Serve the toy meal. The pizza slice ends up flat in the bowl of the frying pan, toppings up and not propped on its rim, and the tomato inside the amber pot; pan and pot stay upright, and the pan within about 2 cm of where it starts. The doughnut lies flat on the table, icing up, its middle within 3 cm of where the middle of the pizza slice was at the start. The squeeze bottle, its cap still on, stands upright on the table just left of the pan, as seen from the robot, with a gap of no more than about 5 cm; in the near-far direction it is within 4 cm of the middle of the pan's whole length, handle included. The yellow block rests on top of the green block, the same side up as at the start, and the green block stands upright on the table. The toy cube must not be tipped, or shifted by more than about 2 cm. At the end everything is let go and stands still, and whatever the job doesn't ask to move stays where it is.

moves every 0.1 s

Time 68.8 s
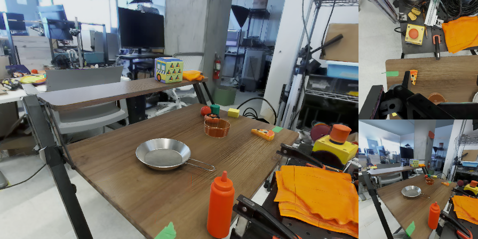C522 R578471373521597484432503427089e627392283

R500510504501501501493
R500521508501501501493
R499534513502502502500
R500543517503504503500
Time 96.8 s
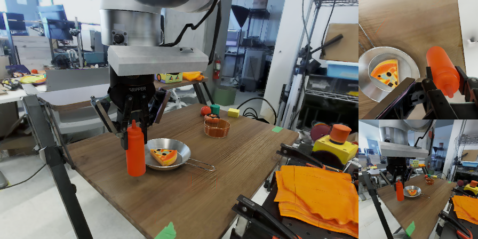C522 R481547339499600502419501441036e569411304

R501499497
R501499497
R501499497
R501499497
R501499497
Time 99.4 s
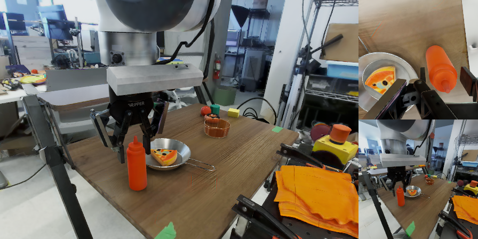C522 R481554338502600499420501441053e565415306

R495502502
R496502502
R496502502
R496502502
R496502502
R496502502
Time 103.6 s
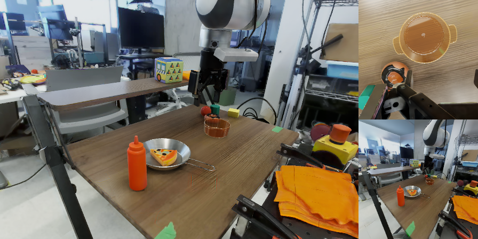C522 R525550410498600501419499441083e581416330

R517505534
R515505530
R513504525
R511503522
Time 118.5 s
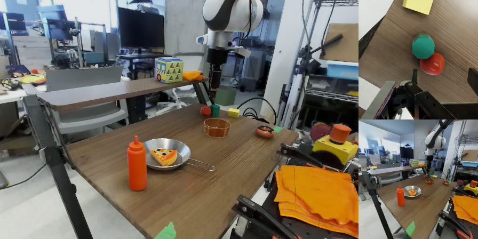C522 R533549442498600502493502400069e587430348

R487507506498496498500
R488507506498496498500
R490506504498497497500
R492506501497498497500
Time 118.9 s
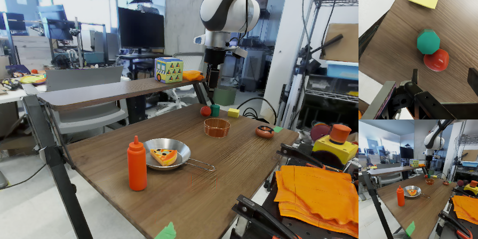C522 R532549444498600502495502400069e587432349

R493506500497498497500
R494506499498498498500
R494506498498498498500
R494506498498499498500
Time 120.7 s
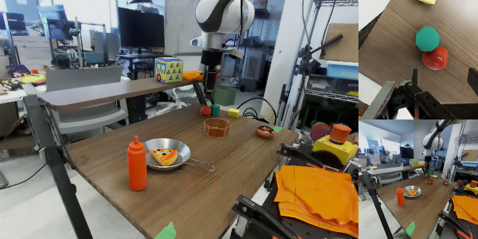C522 R530551443500600500496500400069e585435350

hold
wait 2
R500509501
R499519502
R499531503
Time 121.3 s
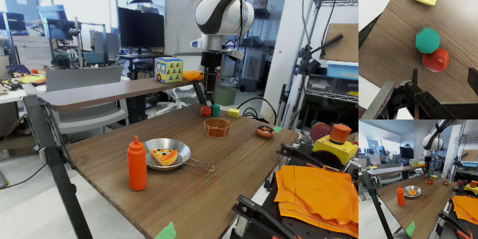C522 R530553443501600499496499400069e584436350

R498540504
R497540505
R496536507
R496527507503500502500
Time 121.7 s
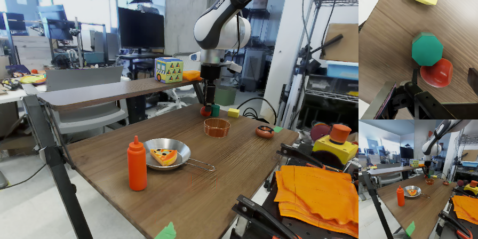C522 R531565442502600497496497400069e583442353

R496519508503500502500
R496510507503500502460
R496504507503500502460
R496501507503500502460
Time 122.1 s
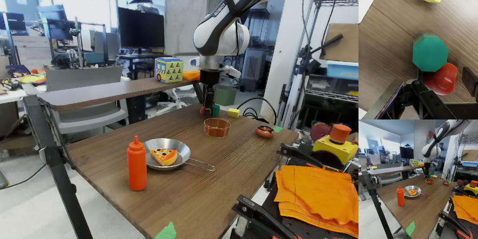C522 R531568443502600498496498400052e583445354

R496500506503500502460
R497501505502500502460
R497501505502500501460
R497501505502500501460
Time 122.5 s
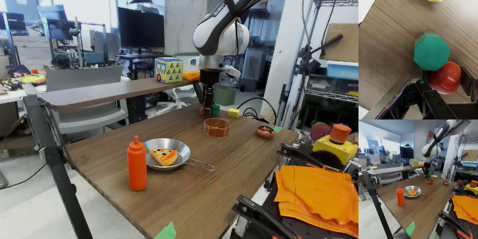C522 R531568443501600498496498400047e583445354

R497501504
R498501503
R498501503
R498501503
R501495499
R503488494
R500471493
R496454491
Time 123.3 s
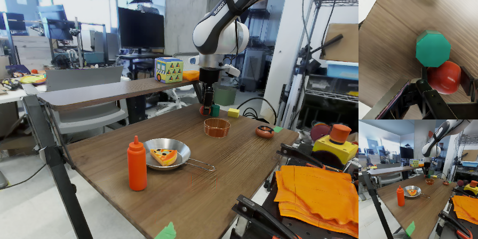C522 R530566444501600499496499400047e583444353

R498447477501502501490
R501447461500504500490
R507464446500506500490
R513479436499507500490
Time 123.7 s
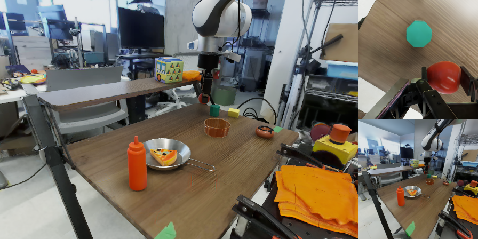C522 R527554440500600500494500400047e583435349

R516491437500507500490
R518497438501507501490
R518499440501507501490
R517498443501507501490
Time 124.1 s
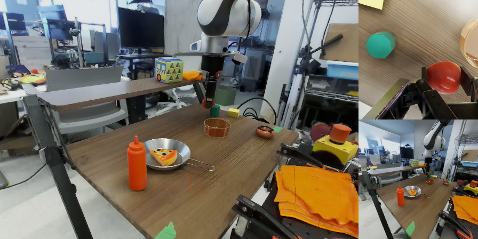C522 R529554426502600498489499401047e584425342

R514495455502505502490
R513493461502505502490
R512493466502505502490
R511494469502504502490
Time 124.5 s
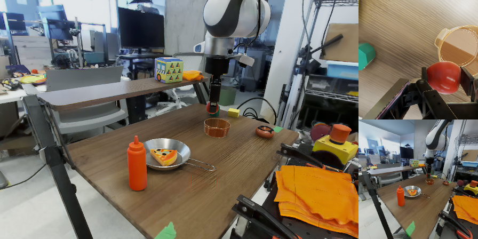C522 R532554415502600498485498401047e586419338

R509494471502504502490
R508495474502503502490
R507494477502503502490
R506494479502503502490
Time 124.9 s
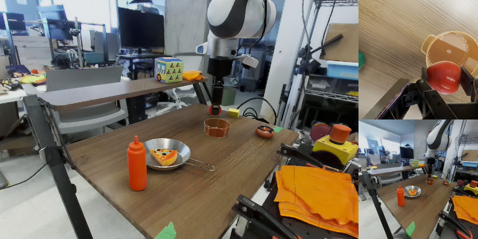C522 R533555410502600498483498401047e586417335

R506494480502503502490
R506495480502503503490
R505495481502503503490
R505495484502502503490
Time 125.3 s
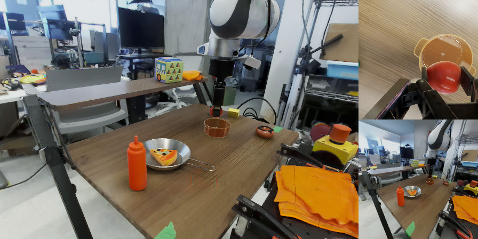C522 R533555407502600498482499402047e586416334

R504494487502502502490
R503493489502502502490
R503493490502502502490
R503494491502502502490
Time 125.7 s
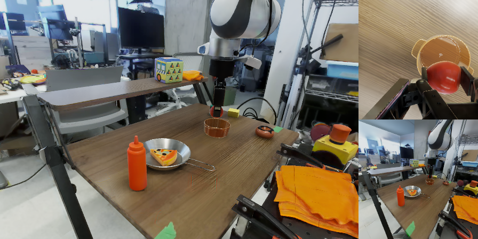C522 R533555407502600498481499402047e587415334

R503494491502501502490
R503495491502501502490
R503495491502501502490
R503495491502501502490
R504495491502501502490
R504495491502501502490
R504495490
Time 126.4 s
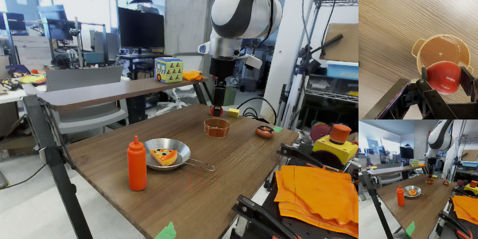C522 R533554406501600499481499402047e587415333

R504496491
R504497491
R503498492
R503499492
R503499492
R503499492
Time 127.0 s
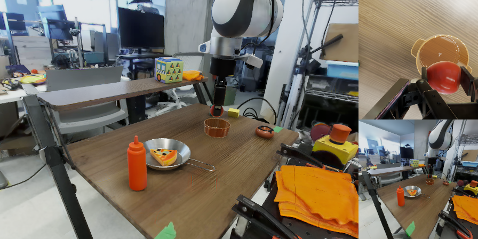C522 R533554406501600499481500402047e587414333

R503499492
R503498493
R503498494
R502498497
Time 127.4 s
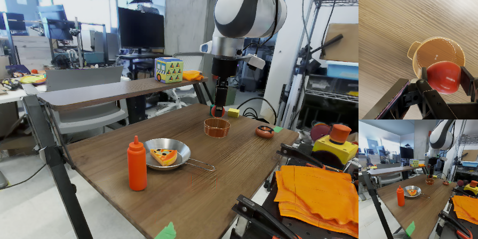C522 R534554404501600500480500402047e588413332

R501498499
hold
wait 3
R498507503
R496515506
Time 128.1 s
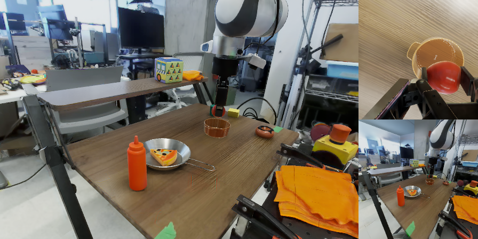C522 R534553404500600500480500402047e588413332

R496523506
R496531507
R496533507
R495532507
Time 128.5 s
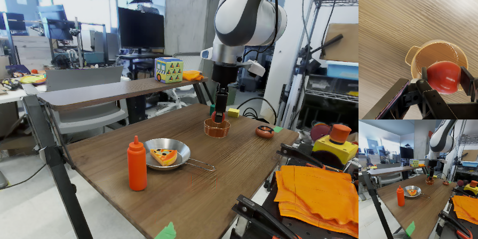C522 R535558404500600500480500402047e587415333

R494526508
R493520509
R493514510500500500514
R493510509
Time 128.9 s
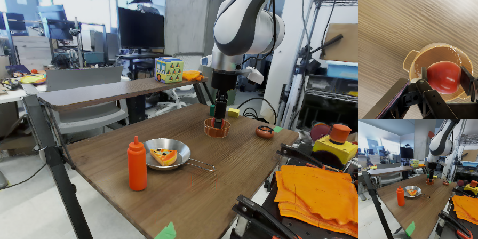C522 R535563404500600500480500402050e585418336

R494508509
R494508508500500500496
R495508507500500500490
R496509507500500500491
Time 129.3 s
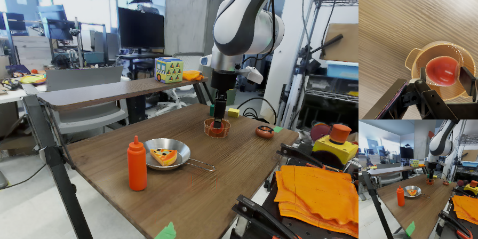C522 R534563404500600500480500402050e585418336

R495508507
R495508507
R495508506
R495508506
R495508506
R495508506
R495508506
R499500502
R502492497
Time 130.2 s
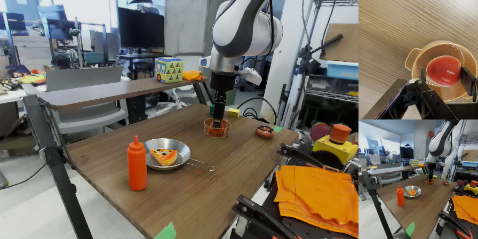C522 R534564405500600500480500402051e585418336

R504471498501501499500
R506452501503502499500
R514449512506504498500
R524454519507505496500
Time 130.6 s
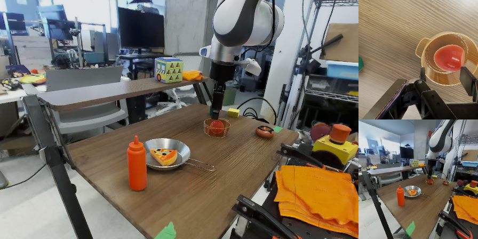C522 R533555410499600506477505403051e586415334

R531465522507505494500
R535480525507505494510
R535490528507505494510
R532496531507505495508
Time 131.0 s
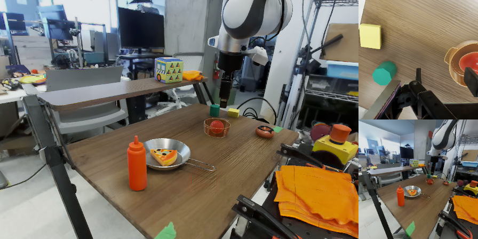C522 R542549419503599513472514405061e588413332

R529499536508505495500
R526501540509505496500
R523504540509505496500
R516505531507504497500
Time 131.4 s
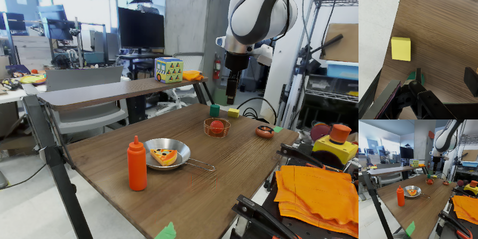C522 R550549428507598520467521408061e588414333

R513505527506503497500
R511503524505502497500
R510502522505502497500
R510502520505502497500
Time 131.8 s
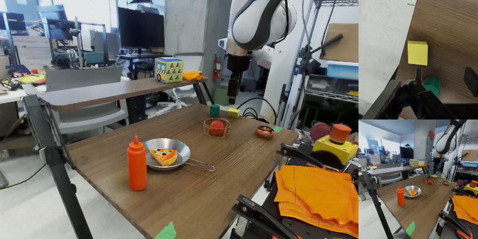C522 R554550436510596525464527411061e586417336

R509502517504501497500
R508502514503501497500
R507501513503501498500
R507501513503501498500
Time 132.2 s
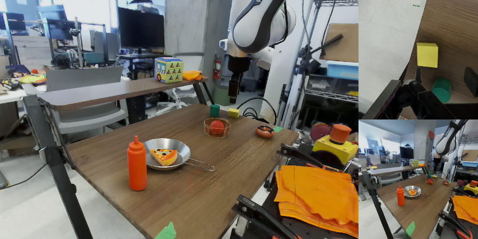C522 R556550440511595528462530412061e585419337

R507501512503500498500
R507501511502500498500
R505501508
R503501506
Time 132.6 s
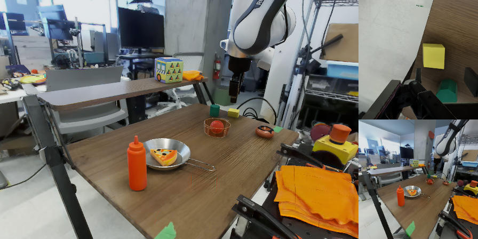C522 R557550442512595529462531413061e585419337

R503501504
R503500503
R503500503
R503500503
R503500503
R503500503
R503500503
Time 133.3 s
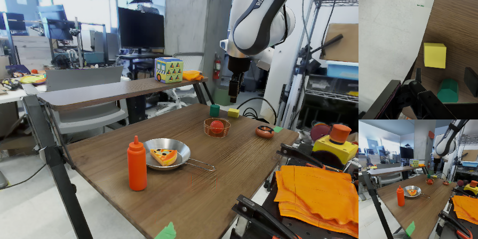C522 R557550442512595529462532413061e585420338

R503501502
R503501501
R502501500
hold
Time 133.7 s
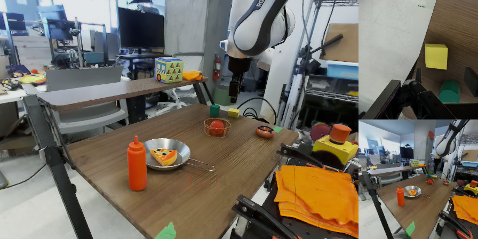C522 R557551443513595530463532413061e584420338

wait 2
R502509504
R503519508
R504531512
R504540516
R502541516
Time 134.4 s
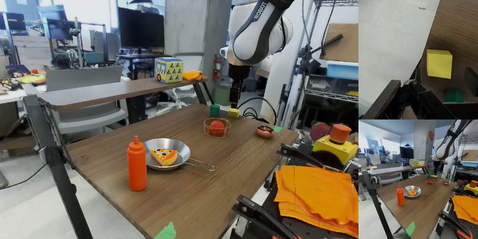C522 R559558445514595529463533413061e583425341

R500538515
R498529512
R496520509
R495511506500499502460
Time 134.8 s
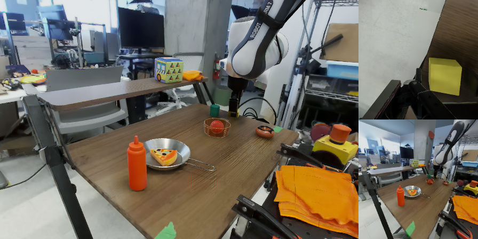C522 R561567448515594530464533413060e582432346

R494505504500499502460
R494501502500499503460
R495500501500500503460
R496500500500500502461
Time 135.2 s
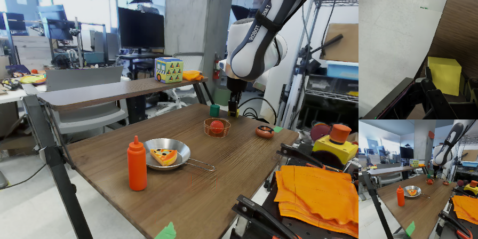C522 R560568449515594530464534413037e581433346

R497501500500500502463
R496501500500500502463
R496500500500500502463
R496500500
R496500500
R497500499
R497500499
R499493494
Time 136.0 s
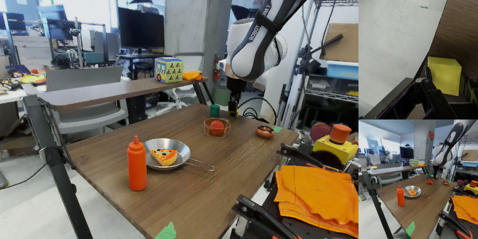C522 R560567449514594531464534413037e581433346

R501485489
R501465489
R502445488
R489444488
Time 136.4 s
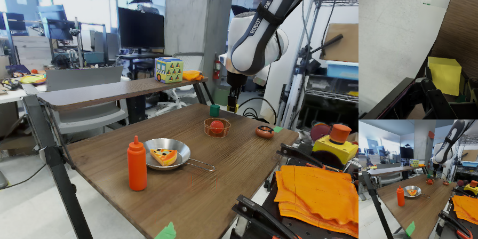C522 R559561451513594533463535414037e582430345

R479451485
R471465483496499499490
R477480482496499499490
R478491487496500499490
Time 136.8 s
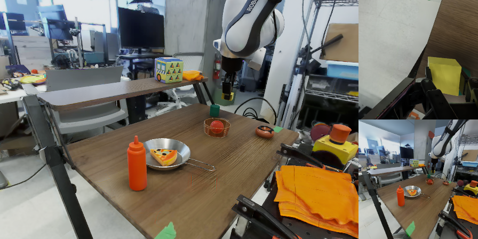C522 R552551449512594533464535413037e583424340

R481496491497501499490
R481498494497501499490
R481499495
R483501496
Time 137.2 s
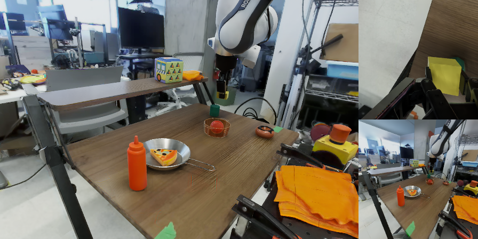C522 R546549448512594532464534413037e581425340

R485502497
R487502497
R488502497
R489501497
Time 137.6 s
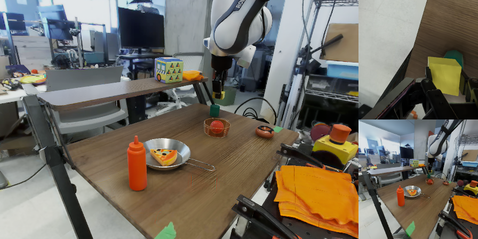C522 R542550449512594532464534413037e580426340

R489501496
R492501496
R494501496
R496501495
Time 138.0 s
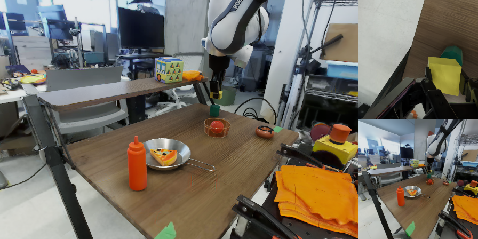C522 R540550449512594532464534413037e579427340

R498500495
R498500495
R498500495
R498500494
R498500494
R498501494
R498501494
R498501494
R498500494
R498500494
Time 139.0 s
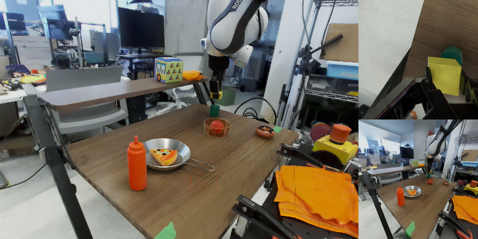C522 R540550449513594532464534413037e579427340

R498500495
R498500496
R499500496
R498499497
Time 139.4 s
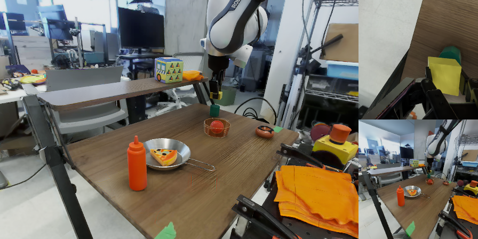C522 R540550448513594531464533413037e579427340

R499499497
R499500497
R499500497
R499500497
R499500497
R499500497
R499499498
hold
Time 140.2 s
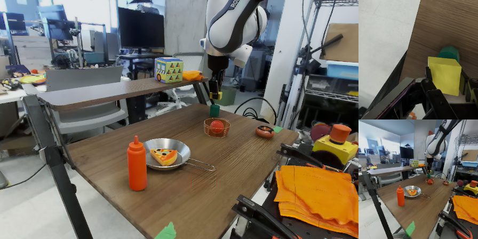C522 R540550448513594530463533413037e578427340

hold
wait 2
R501507501
R501514502
R501520502
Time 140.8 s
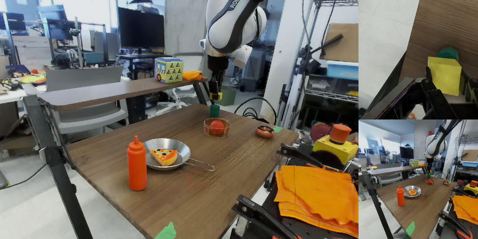C522 R540551447514595529463532413037e578428340

R501523503
R500521504
R498517506
R497510507502499502518
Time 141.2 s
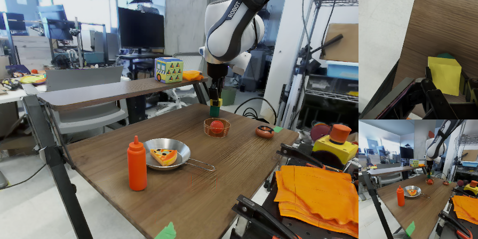C522 R541557446515595528464531412037e577431342

R497505507503499502518
R497502507503499503518
R498502506502500503511
R499502505502500502500
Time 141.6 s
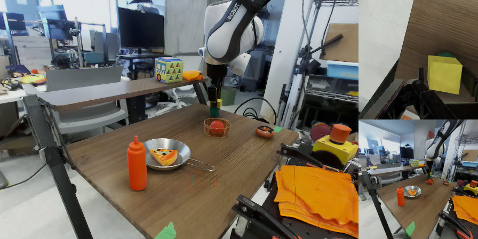C522 R540557447515595528464532412055e577431342

R499502505
R499502505
R499502505
R499502505
R499503505
R500503505
R500502504
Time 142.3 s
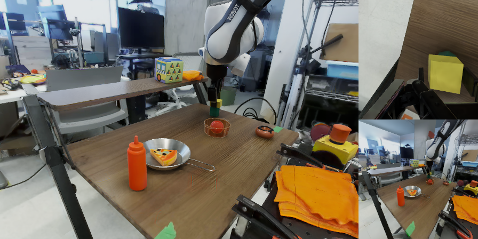C522 R540558447514595529464532412055e577431342

R502495498
R504487492
R502469487
R500452481
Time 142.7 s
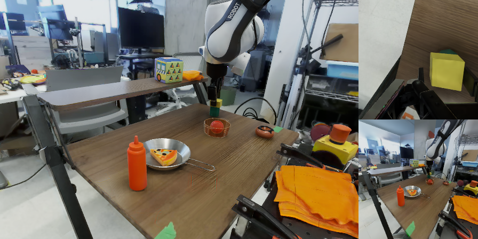C522 R539555448513595530463532413055e577430341

R500441476501500501533
R501438471500500499533
R506449471499500498530
R509461473499500498521
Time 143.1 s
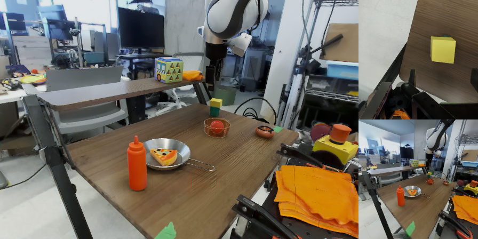C522 R536539445510594531463533413080e580421336

R512477478499500497512
R514489482499501497500
R513495486499501497500
R512497488499501497500
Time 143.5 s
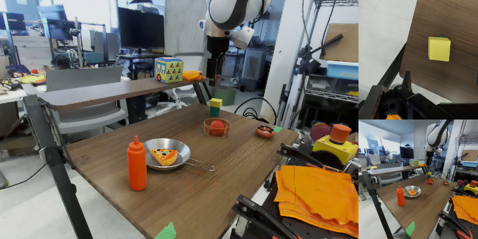C522 R536536443510595531463532413088e581418333

R511497489
R511496489
R510496489
R510496490
R510496490
R510496490
R510496490
R510496490
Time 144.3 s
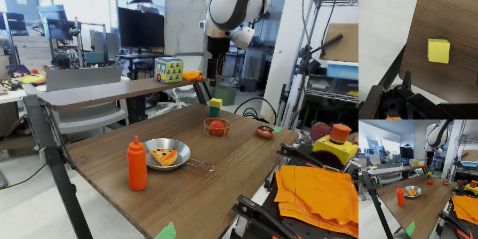C522 R537536442511595530463532413088e581418333

R509495491
R506495492
R503496495
R502498497
